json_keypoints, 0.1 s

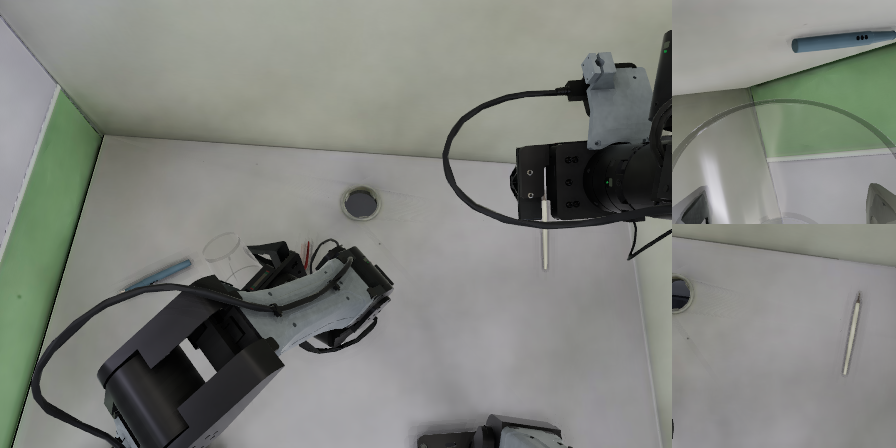R 279 -270 311, 47 0 -88, 2 -100 1, 98. L 271 110 87, 54 75 -38, -74 64 21, 66. Camera 63 -19 765, 37 -2 -93, -7 -100 0
{"right": {"points": [222.7, -270.0, 416.8, 277.6, -210.7, 310.3, 279.6, -328.9, 311.0]}, "left": {"points": [206.3, 19.9, 132.7, 239.1, 137.5, 96.4, 302.7, 83.1, 78.4]}}

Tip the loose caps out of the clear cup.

{"left": {"points": [222.0, 27.5, 154.4, 252.5, 128.9, 86.6, 310.9, 82.1, 84.2]}}
